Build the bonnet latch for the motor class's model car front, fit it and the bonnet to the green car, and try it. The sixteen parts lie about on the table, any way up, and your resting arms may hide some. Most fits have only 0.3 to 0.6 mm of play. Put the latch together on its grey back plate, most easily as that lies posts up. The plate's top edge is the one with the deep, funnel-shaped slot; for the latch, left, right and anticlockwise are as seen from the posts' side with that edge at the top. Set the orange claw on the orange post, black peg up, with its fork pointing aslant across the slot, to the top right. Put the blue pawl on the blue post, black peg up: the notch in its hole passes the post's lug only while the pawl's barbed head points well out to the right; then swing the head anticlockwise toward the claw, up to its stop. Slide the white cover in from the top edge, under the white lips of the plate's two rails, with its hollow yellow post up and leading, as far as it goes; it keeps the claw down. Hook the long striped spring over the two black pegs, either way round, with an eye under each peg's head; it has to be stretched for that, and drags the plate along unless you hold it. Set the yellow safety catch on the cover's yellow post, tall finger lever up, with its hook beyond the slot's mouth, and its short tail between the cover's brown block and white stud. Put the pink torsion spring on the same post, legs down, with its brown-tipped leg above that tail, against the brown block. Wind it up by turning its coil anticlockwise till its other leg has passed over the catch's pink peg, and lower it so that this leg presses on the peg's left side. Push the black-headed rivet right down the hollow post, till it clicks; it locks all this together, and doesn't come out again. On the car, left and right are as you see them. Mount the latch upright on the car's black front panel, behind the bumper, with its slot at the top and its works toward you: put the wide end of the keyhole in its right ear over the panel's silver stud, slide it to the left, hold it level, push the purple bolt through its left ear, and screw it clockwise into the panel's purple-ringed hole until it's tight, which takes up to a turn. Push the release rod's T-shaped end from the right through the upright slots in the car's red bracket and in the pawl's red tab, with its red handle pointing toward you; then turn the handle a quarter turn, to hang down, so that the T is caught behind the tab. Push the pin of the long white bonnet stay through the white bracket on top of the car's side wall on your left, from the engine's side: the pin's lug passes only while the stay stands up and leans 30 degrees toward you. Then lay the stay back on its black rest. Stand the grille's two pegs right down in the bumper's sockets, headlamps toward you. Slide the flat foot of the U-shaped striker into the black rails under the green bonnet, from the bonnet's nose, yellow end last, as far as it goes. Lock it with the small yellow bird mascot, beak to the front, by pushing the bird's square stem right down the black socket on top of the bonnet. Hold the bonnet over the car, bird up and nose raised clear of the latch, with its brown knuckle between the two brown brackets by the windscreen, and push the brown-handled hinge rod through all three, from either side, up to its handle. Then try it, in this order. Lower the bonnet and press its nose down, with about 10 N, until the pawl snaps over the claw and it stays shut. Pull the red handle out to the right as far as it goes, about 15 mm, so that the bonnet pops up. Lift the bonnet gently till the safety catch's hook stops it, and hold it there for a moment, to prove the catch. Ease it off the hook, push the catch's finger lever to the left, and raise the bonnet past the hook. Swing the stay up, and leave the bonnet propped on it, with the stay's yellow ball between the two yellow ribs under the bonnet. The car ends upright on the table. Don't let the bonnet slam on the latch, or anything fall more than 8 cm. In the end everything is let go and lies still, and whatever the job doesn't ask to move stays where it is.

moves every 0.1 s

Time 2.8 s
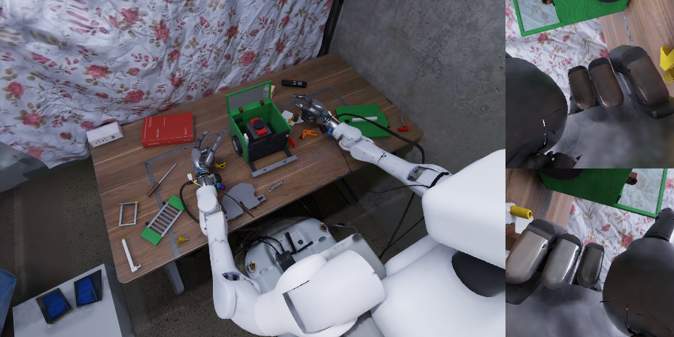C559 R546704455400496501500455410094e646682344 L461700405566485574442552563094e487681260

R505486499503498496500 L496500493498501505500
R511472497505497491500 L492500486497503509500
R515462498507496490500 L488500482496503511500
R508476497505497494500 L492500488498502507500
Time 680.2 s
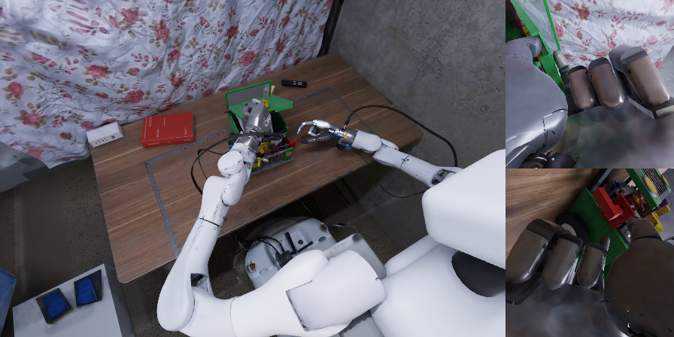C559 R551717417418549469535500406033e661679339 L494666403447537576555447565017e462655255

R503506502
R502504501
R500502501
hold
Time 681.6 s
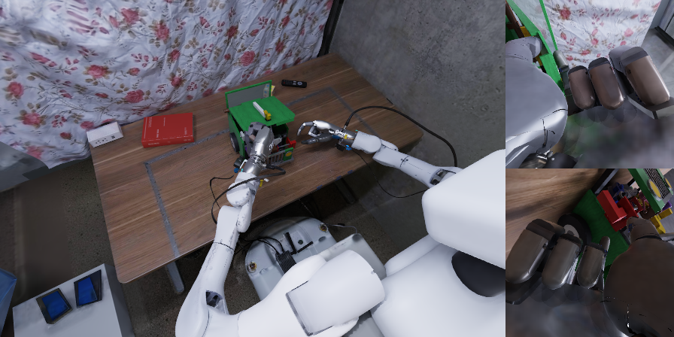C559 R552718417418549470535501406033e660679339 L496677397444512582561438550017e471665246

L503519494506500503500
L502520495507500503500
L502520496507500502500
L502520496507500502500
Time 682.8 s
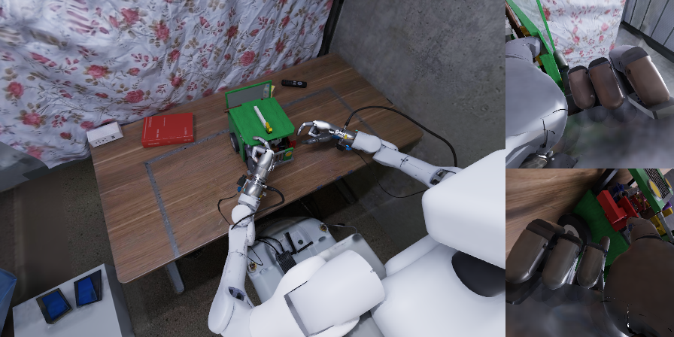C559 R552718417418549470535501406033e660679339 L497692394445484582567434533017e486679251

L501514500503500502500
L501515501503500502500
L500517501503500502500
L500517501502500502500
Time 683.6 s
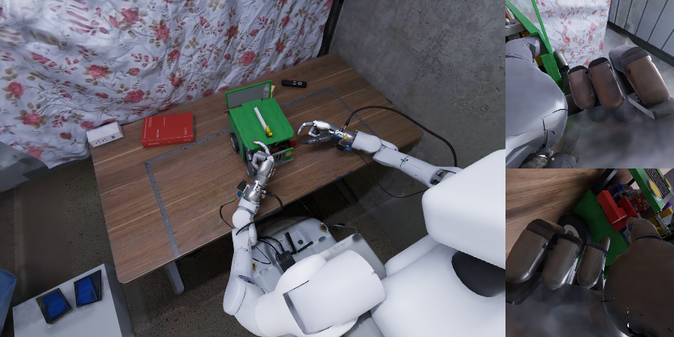C559 R552718417418549470535501406033e660679339 L498697393446472579570433524017e494684260

L500515502501499502500
L500515502
L500515502496500501500
L500515502495500500500
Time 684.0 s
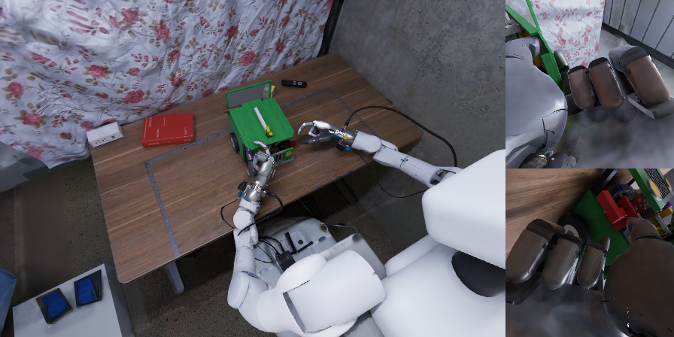C559 R552718417418549470535501406033e660679339 L498697393445469578570432522018e496685263

L500515502496500500500
L500515502496500501500
L500515502496500501500
L500515502495501501500
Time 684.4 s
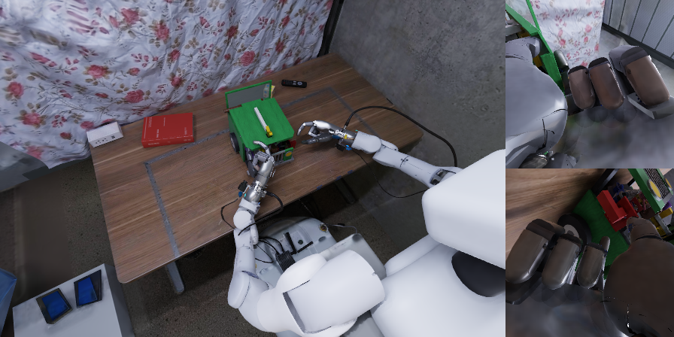C559 R552718417418549470535501406033e660679339 L498697393445468577570432522018e496685263

L499515502495501500500
L500515502496500500500
L500515502496500501500
L500515502496500501500
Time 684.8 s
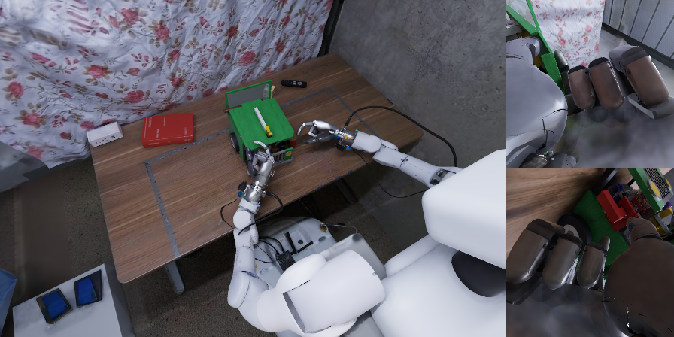C559 R552718417418549470535501406033e660679339 L498697393445469578570432522018e496685263

L500515502495500501500
L500515502495500501500
L500515502495500500500
L500515502496500500500
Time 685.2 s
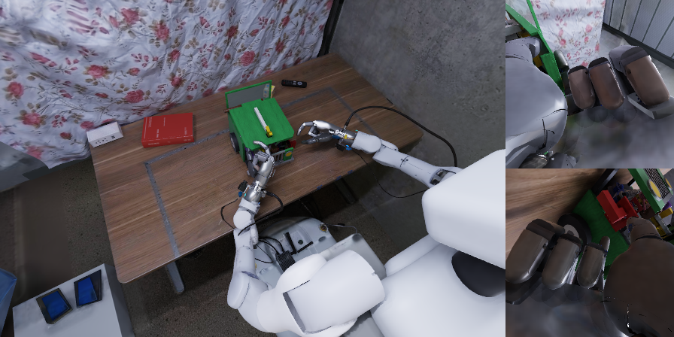C559 R552718417418549470535501406033e660679339 L498697393445469578570432523018e496685263

L500515502496501501500
L499515502496501501500
L500515502495500501500
L500515502495500501500
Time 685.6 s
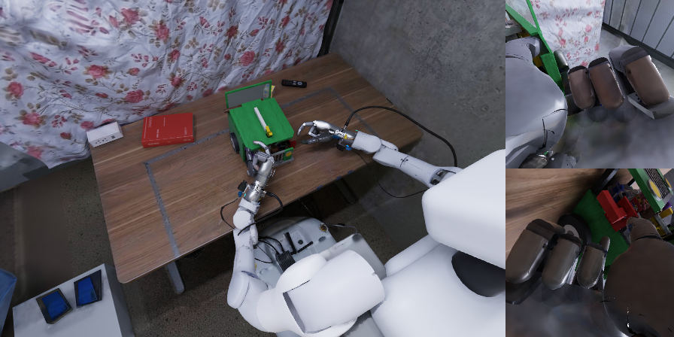C559 R552718417418549470535501406033e660679339 L498697393445469578570432522018e496685263

L500515502496500500500
L500515502496500500500
L500515502496500501500
L500515502495500501500
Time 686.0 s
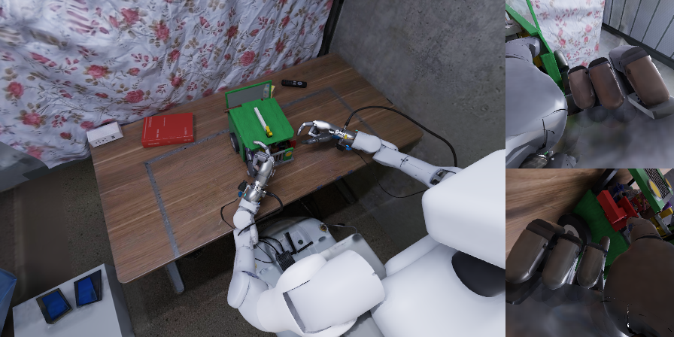C559 R552718417418549470535501406033e660679339 L498697393445469577570432522018e496685263

L500515502495500501500
L500515502496501500500
L500515502496501500500
L500515502496500501500
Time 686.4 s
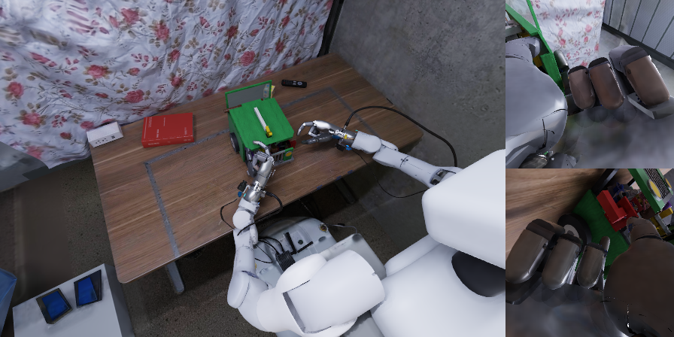C559 R552718417418549470535501406033e660679339 L498697393445469578570432522018e496685263

L501515502495500501500
L500515502495500501500
L500515502496500501500
L500515502496500501500
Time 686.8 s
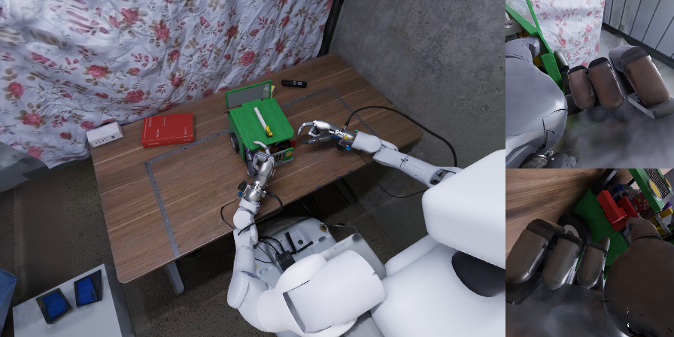C559 R552718417418549470535501406033e660679339 L498697393445469577570432522018e496685263

L500515502496500500500
L500515502495500500500
L500515502495500501500
L500515502496501501500
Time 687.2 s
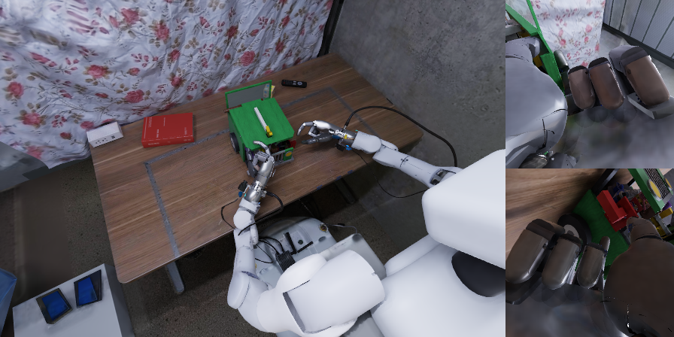C559 R552718417418549470535501406033e660679339 L498697393445469578570432522018e496685263

L499515502496501501500
L500515502496500501500
L501515502495500500500
L500515502495500500500
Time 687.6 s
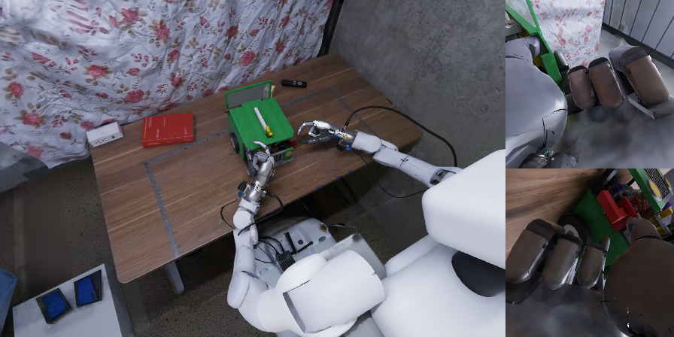C559 R552718417418549470535501406033e660679339 L498697393445469578570432522018e496685263

L500515502496500501500
L500515502496500501500
L500515502495500501500
L500515502495500501500
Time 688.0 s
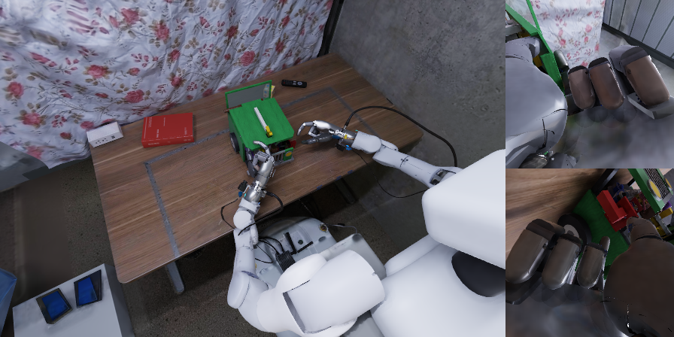C559 R552718417418549470535501406033e660679339 L498697393445469577570432522018e496685263

L500515502496501500500
L499515502496501500500
L500515502496500501500
L501515502495500501500
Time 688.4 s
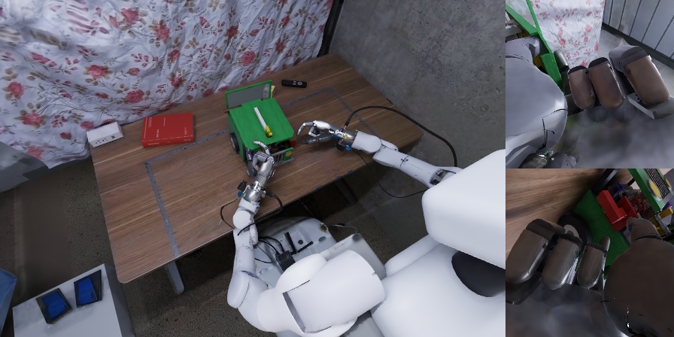C559 R552718417418549470535501406033e660679339 L498697393445469578570432522018e496685263

L500515502495500501500
L500515502496500501500
L500515502496500500500
L500515502496500500500
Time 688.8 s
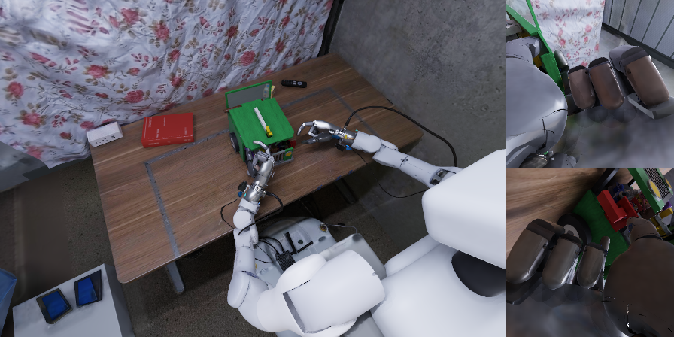C559 R552718417418549470535501406033e660679339 L498697393445469577570432522018e496685263

L500515502495500501500
L500515502495500501500
L500515502496501500500
L499515502496501500500
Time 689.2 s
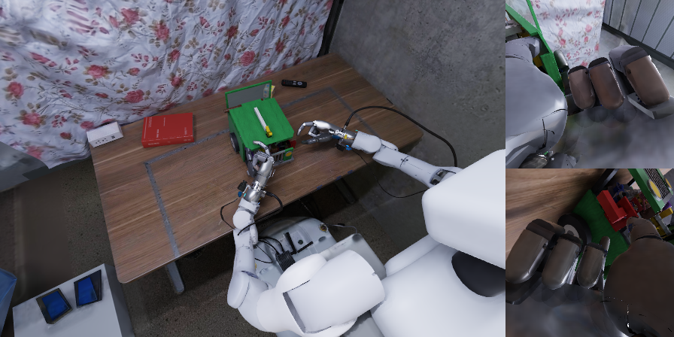C559 R552718417418549470535501406033e660679339 L498697393445469578570432522018e496685263

L500515502496500501500
L501515502495500501500
L500515502495500501500
L500515502496500501500
